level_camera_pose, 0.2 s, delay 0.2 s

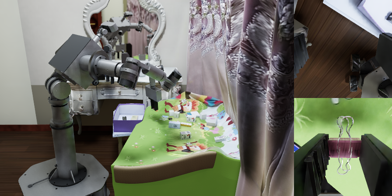R 57 730 1789, 9 99 8, 56 2 -83, 31. L -323 640 2182, -1 100 -1, 60 0 -80, 72. Camera 852, 0 34 94, 100 0 0
R514682697509599508556502417031 L419660795499600499560500420072

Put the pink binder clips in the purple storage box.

R502667704510598516573504432030 L420660795499600499560500420072
